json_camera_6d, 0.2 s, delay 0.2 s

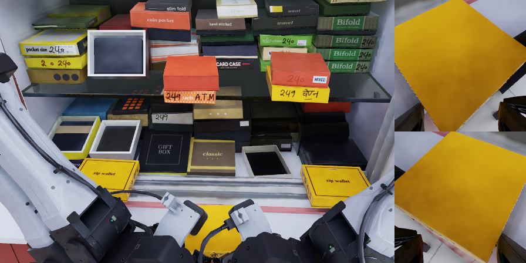R 63 222 555, -45 13 88, 84 -27 47, 63. L -9 219 560, 54 18 82, 76 31 -57, 62. Camera 504, 0 -85 -53
{"right": {"position": [0.063, 0.222, 0.555], "rotation": [-0.302, -0.953, -0.013, 0.839, -0.273, 0.471], "gripper": 0.063}, "left": {"position": [-0.009, 0.219, 0.560], "rotation": [0.356, -0.934, -0.033, 0.761, 0.310, -0.570], "gripper": 0.062}}

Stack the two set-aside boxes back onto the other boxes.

{"right": {"position": [0.075, 0.210, 0.547], "rotation": [-0.387, -0.922, 0.021, 0.826, -0.336, 0.452], "gripper": 0.067}, "left": {"position": [-0.025, 0.199, 0.555], "rotation": [0.422, -0.906, -0.031, 0.761, 0.373, -0.532], "gripper": 0.066}}
